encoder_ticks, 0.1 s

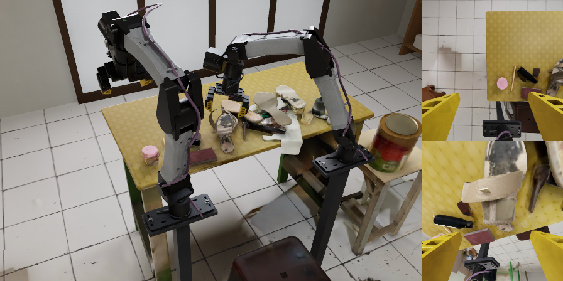R joints 46 118 105 -70 -6 76, 281 20 111, 1 16 -99, -49 -86 -14, 94. L joints 14 78 97 -82 6 10, 279 352 292, 45 1 -89, 4 -100 1, 94. Camera -729 521 874, 72 -32 -62, -40 -92 0
2572,3390,3240,1253,1980,2910,94,2203,2935,3147,1111,2113,2164,94

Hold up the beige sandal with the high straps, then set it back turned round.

2570,3430,3229,1299,1969,2986,94,2203,2935,3147,1111,2113,2164,94
